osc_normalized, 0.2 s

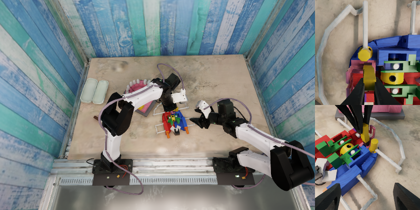R 242 -123 92, 44 71 -55, 85 -52 1, 59. L 297 -9 76, 7 -30 -95, -97 -23 0, 12. Camera -176 59 924, 50 1 -86, -1 -100 -2

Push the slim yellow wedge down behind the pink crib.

[0.000, 0.000, 0.000, 0.000, 0.000, 0.000, -0.32, -0.001, 0.003, -0.020, 0.017, 0.014, 0.009, 1.00]
